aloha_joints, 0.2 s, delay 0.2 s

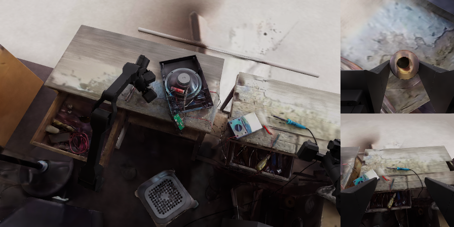R joints -1 69 75 -44 0 1, 354 -403 300, 79 0 -62, -1 -100 -1, 86. L joints -4 141 120 -61 6 30, 507 347 20, 14 -12 -98, -56 -83 2, 42. Camera -11 41 1062, 39 12 -91, 31 -95 0
[-0.066, 2.456, 2.097, -1.063, 0.108, 0.519, 0.49, -0.010, 1.212, 1.306, -0.760, -0.004, 0.012, 1.00]

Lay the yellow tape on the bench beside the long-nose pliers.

[-0.066, 2.456, 2.099, -1.065, 0.108, 0.519, 0.67, -0.010, 1.212, 1.306, -0.760, -0.004, 0.012, 1.00]
